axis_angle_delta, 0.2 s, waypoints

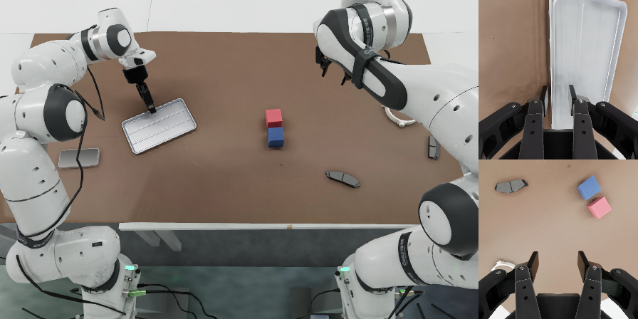R 479 -277 296, 0 0 -100, 52 85 0, 56. L 556 311 22, -49 -25 -83, -74 -39 55, 30. Camera -154 -19 1092, 43 1 -90, 0 -100 -1

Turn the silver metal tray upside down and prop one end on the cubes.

right position: 0.0 0.0 0.0; gripper: 5.6
left position: 0.2 0.1 -0.7; rotation: 0.45 -0.89 -0.08 1.2; gripper: 2.9
